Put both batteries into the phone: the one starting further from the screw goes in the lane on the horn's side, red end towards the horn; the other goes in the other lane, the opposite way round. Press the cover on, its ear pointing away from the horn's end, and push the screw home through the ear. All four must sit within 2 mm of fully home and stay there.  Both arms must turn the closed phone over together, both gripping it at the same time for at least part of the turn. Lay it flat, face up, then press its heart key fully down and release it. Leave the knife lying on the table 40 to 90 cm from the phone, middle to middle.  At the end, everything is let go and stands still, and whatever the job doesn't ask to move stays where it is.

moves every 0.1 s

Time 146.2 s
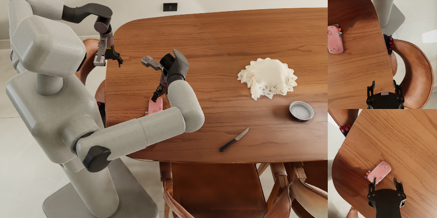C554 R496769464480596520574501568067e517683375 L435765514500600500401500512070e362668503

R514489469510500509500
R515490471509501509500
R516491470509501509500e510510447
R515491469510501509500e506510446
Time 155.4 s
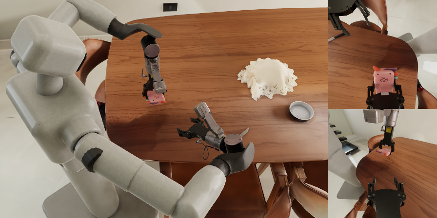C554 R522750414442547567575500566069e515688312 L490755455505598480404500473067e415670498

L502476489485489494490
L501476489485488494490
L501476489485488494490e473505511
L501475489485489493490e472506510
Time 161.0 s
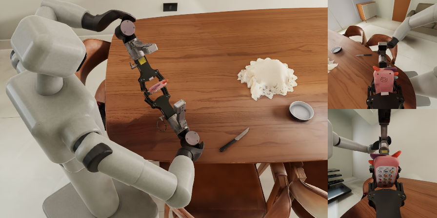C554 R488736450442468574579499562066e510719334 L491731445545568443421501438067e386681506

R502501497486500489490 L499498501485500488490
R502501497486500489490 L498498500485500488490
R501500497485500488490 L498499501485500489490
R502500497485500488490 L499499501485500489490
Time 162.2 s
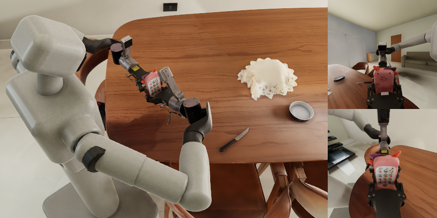C554 R490738447446547569579500562066e519692323 L490730447562493422422501438067e377702502

R501498498487500488490 L499502500486500489490
R502497499487499488490 L499501501486500489490
R502497499486499488490 L500502501485500489490
R502497498486499488490 L500502500485500488490
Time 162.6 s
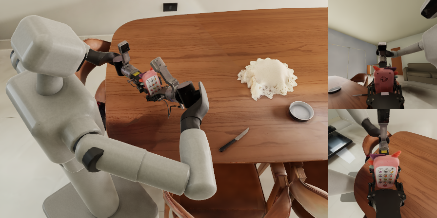C554 R491738446455569557579500562066e521687328 L489729448558466426422501438067e381712498

R500498499492499493490 L500503499492500493490
R499498501 L500503499
R498498501
R498498501 L500501499
R498498501 L500501498
R498498501 L500502498
R498498501 L500501499
R498498501 L500501499
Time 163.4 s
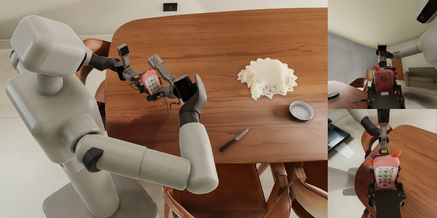C554 R491738446458574553579500562066e522685331 L489730448557460428422501438067e383716496

R498498501 L500501499500501501514
R498498501 L500501499500501501505
R498498501 L492506508
L485511519
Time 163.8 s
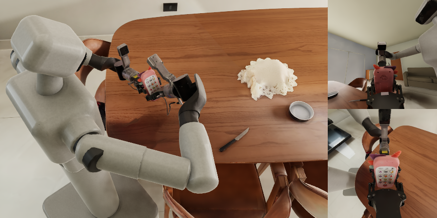C554 R490738446457573553578500563066e522685331 L487731449556460427421501439070e383716496

L484513530503498502500
L487510534505496504500
L490506532504496504500
L494502533506495505500
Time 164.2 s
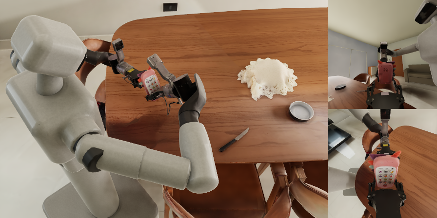C554 R490737446457573553578500563066e522685331 L482735461561468427423500436070e377712498

L498500536509494508500
L499497530508495506500
L498496529508496506500
L498498533509495509500
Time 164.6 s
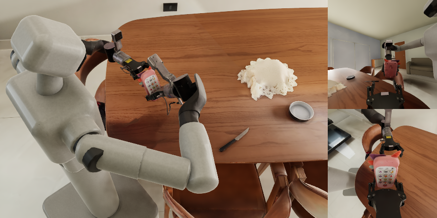C554 R490737446457573553578500562066e522685331 L482735473568483429428500431070e372705500

L499496530507495507500
L499496525506496506500
L499499523506496506500
L499497524506496505500
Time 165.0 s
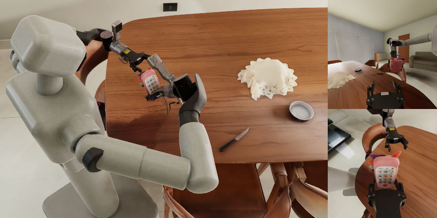C554 R490737446457573553578500562066e522685331 L481734483573496432432501427070e368700502

L499498519504497505500
L500498512502498503500
L499499510502498502500
L499499511503498503500
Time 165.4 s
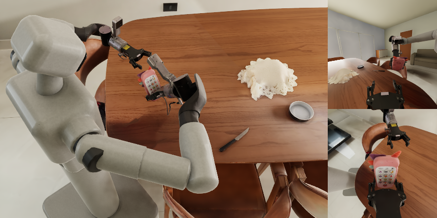C554 R490737446458573553578500562066e522685331 L481734488575502434434500425070e367697502

L499499512502498503500
L500498509502499502500
L500499507
L499499507501499501500
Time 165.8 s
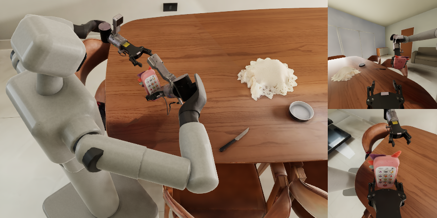C554 R490737446458573553578500562066e522685331 L481734490575506435434501424070e366696503

L499499507501498502500
L499499508502498502500
L500498506
L500499503
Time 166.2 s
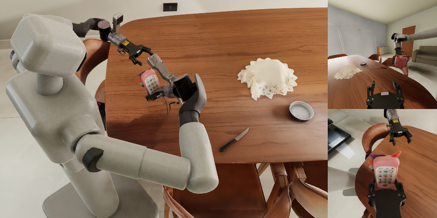C554 R490737446458573553578500562066e523685332 L481734492576508436436501423070e366695503

L500500502
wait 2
R500510501496498497490
R500519502492496493490
R497526503488494491490
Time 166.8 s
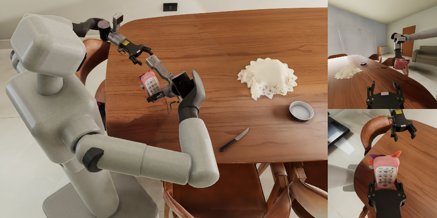C554 R491743446461580546576499565066e523684337 L481734493576508436436501423070e366695503

R496528504487494489490
R496529504487493488490
R496530504487493488490
R497530504487493488490
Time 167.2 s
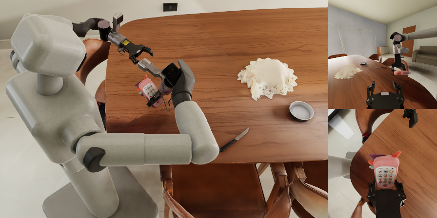C554 R491754448473592528570499571066e524681353 L481734493576508436436501423070e366695503

R497530504487493488490
R498530504487493487490
R498530504488493486490
R497530503488493486490
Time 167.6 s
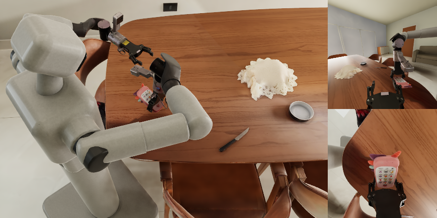C554 R491766450489599510563499578066e520679371 L481734493576508436436501423070e366695503

R497529503489494487490
R498518502493496492490
R499515501494497493490
R501516501494497492490
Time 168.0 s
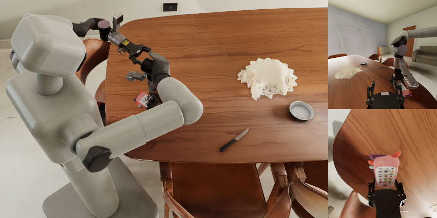C554 R490774451502600499558499581066e514678383 L481734493576508436436501423070e366695503

R498517501494496492490e483496526
R499513500495497494490e486497521
R500510500496497494490
R500509500497498495490
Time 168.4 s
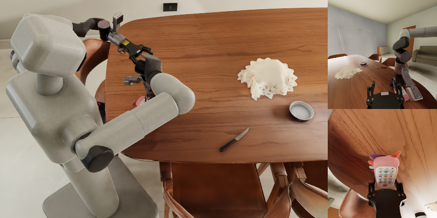C554 R490779452511599494554499584066e509678391 L481734493576508436436501423070e366695503

R499509499497499496490
R499508499497499496490
R499508499496498496490
R499508499497498497490
